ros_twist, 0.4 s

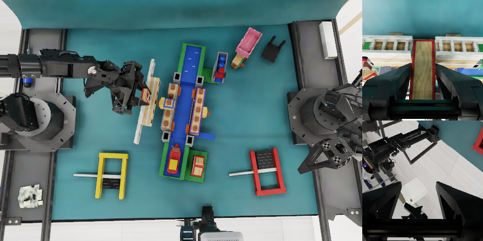R -167 -284 261, -43 68 -60, 6 -64 -77, 49. L 55 115 115, -12 -50 -86, 98 -19 -2, 30. Camera -164 7 800, 21 0 -98, -2 -100 0

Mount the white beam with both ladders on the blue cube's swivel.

right_twist: {linear: {x: 0.000, y: 0.000, z: 0.000}, angular: {x: 0.00, y: 0.00, z: 0.00}}
right_gripper: {position: 0.049}
left_twist: {linear: {x: 0.000, y: -0.006, z: 0.001}, angular: {x: 0.00, y: 0.00, z: 0.00}}
left_gripper: {position: 0.015}
